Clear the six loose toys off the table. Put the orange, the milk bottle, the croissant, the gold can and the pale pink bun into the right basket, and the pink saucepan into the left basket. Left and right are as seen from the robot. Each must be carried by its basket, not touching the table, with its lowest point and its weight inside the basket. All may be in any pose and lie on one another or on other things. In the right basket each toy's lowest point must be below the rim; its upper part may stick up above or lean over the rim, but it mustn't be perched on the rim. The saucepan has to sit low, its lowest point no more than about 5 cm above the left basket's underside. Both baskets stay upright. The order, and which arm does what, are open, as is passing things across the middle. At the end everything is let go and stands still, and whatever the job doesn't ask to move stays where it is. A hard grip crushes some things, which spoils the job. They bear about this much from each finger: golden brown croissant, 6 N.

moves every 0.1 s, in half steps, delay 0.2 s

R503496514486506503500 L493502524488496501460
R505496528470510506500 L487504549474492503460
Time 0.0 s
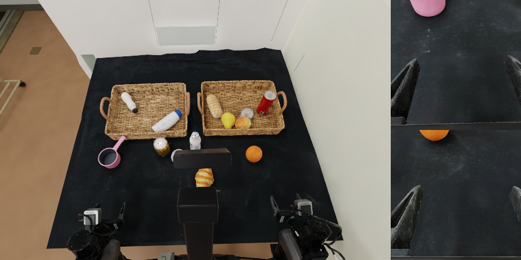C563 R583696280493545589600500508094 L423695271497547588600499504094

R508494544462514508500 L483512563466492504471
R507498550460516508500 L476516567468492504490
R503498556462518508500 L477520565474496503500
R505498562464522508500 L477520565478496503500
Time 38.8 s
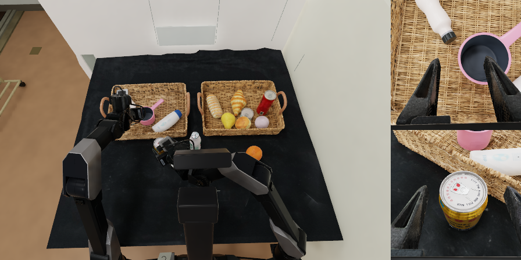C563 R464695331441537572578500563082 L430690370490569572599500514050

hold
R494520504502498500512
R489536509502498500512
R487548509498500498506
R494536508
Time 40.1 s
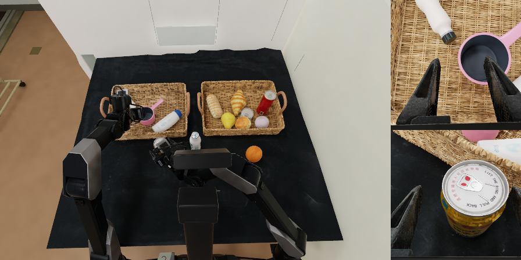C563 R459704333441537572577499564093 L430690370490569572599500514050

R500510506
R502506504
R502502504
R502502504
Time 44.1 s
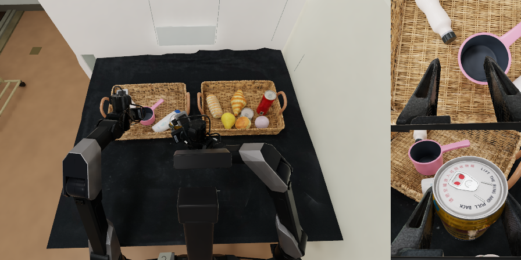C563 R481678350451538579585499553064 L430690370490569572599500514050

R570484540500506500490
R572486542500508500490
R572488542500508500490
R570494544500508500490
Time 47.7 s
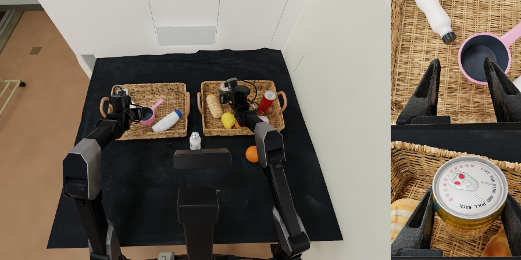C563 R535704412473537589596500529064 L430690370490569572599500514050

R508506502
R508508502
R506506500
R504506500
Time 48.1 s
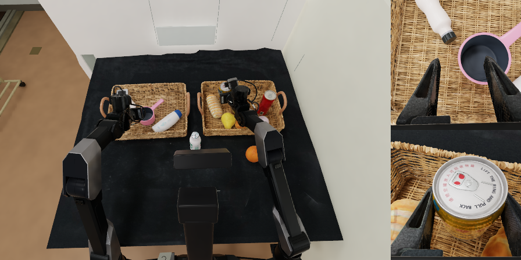C563 R535704412473537589596500529064 L430690370490569572599500514050

R504506500
R502506500
R502506500
R502506500
R502506500
R502504500
R500506498
R500504498
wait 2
R500500500500502498531
R500500498500502498531
R498500498500500500525
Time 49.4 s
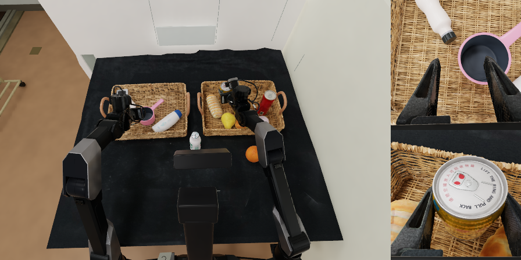C563 R536704412473536589596500528066 L430690370490569572599500514050

R496502498498500500506
hold
hold
hold
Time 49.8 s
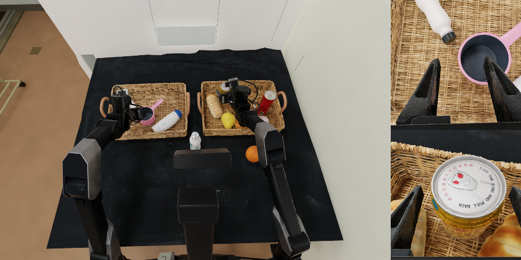C563 R536704412474536589596500528093 L430690370490569572599500514050

hold
R503480482
R506456466
R501432446498494500500
R490414433498490500500
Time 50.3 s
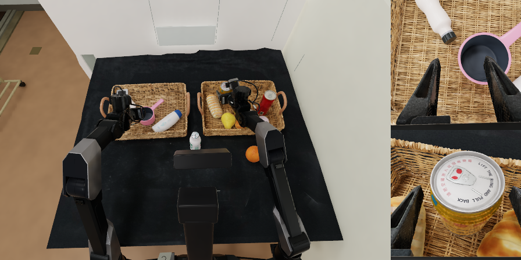C563 R537705410475538589596500527093 L430690370490569572599500514050

R482422433496488500500
R479436437494488500500
R477454437492488498500
R473462434492488496500
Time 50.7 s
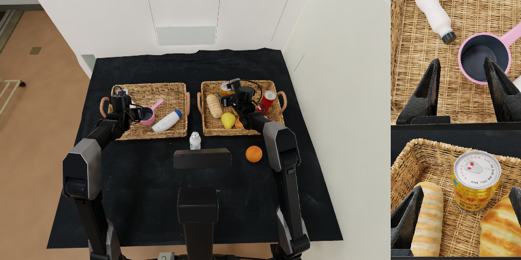C563 R536694399471542586595500532093 L430690370490569572599500514050

R469464434492488498500
R469466436492486498500
R469470436494486496500
R469472436494488496500
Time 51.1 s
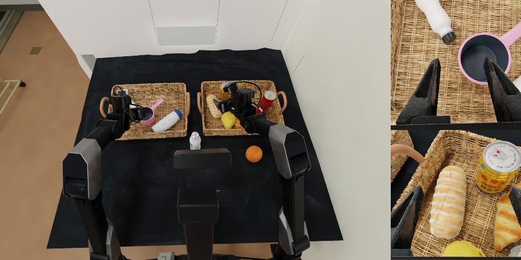C563 R530689386464548580591500541093 L430690370490569572599500514050

R467476436492488498500
R467476436492488498500
R467480436492488496500
R465482436492488496500
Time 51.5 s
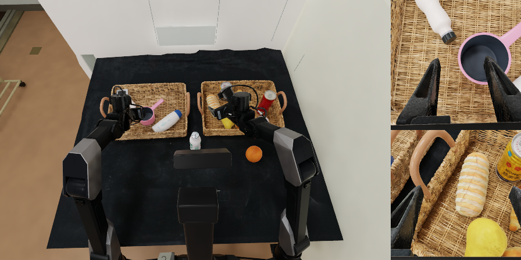C563 R523685374460554574588500548093 L430690370490569572599500514050

R465484436492486496500
R463484436492486496500
R465486436492488494500
R463488436492486494500
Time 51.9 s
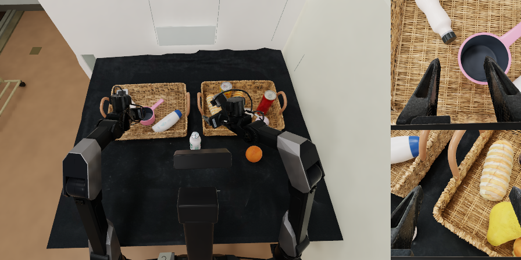C563 R516683362456560567584500555093 L430690370490569572599500514050

R463494436492486496500
R465496438492486496500
R478498459494492496500
R480498465496494498500
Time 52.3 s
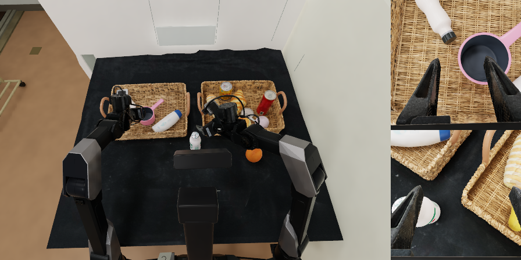C563 R509681350453565560579500562093 L430690370490569572599500514050

R480500465496494498500
R478502461494492498500
R487502475496496498500
R489502481
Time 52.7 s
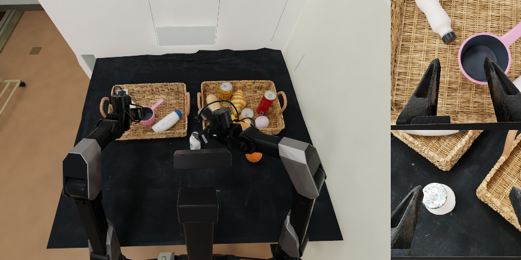C563 R505681343452568556575500566093 L430690370490569572599500514050

R489504481498498500500
R489504479
R491502483
R493502486500498498500
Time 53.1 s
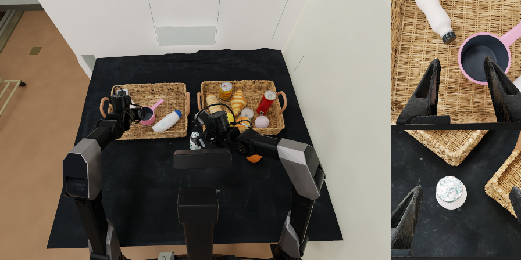C563 R503682339452569554574500567093 L430690370490569572599500514050

R493500486
R493502486
R491502485
R494500492
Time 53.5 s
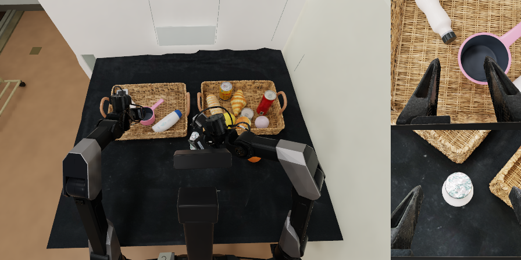C563 R502682337452570553574499567093 L430690370490569572599500514050

R498500496
hold
hold
hold
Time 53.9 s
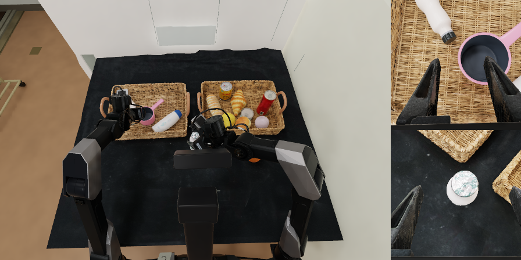C563 R501683336452570553574499568093 L430690370490569572599500514050

hold
R498524500498500502492
R498546504500500502492
R496564504498500498495
R496568506
R494550504
R496544504
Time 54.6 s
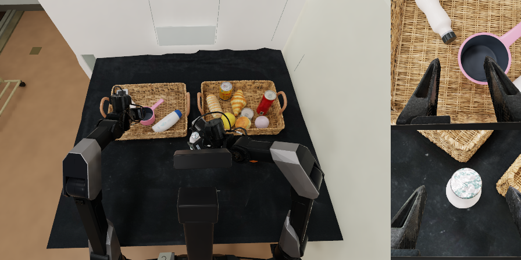C563 R500689336451568554575501567086 L430690370490569572599500514050

R494540506
R496542504
R496540502
R498532502
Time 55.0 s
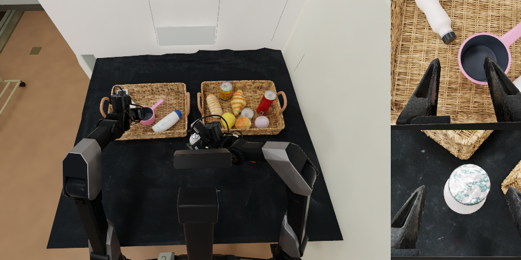C563 R499696337451569554575500567086 L430690370490569572599500514050

R498526502
R498524502
R498518502
R498520502
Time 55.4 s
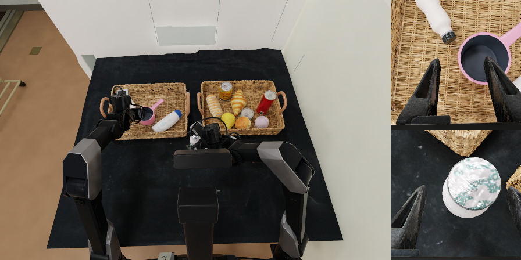C563 R499700338452569554575500567086 L430690370490569572599500514050

R498520502
R498522502
R500516500
R500510500
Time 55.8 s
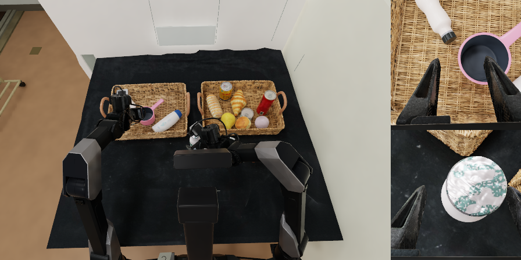C563 R498702338452569554575500567086 L430690370490569572599500514050

R500506500
R500506500
R500506500
R500506500
hold
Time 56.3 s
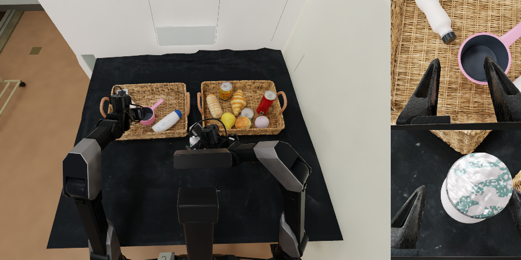C563 R498703338452569553574500567086 L430690370490569572599500514050

hold
hold
hold
R500500500500500500460
R500500500500500500460
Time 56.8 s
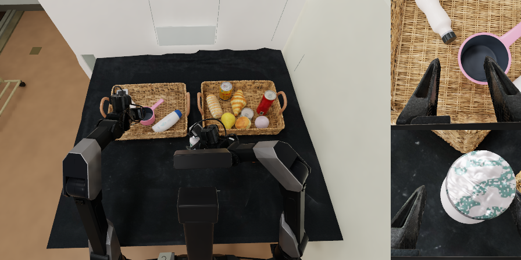C563 R498704338452570553574500567086 L430690370490569572599500514050

R500500500500500500460
R500500500500500500460
R500500500500500500460
R500500500500500500460
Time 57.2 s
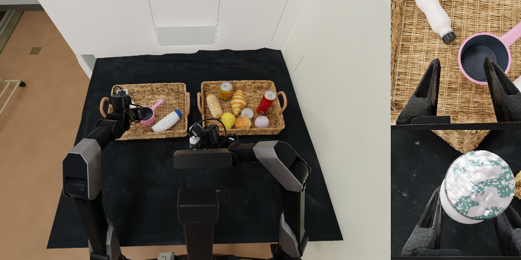C563 R498704338452570553574500567049 L430690370490569572599500514050

R500500500500500500460
R500472502
R502442502500498500490
R513408519502492502490
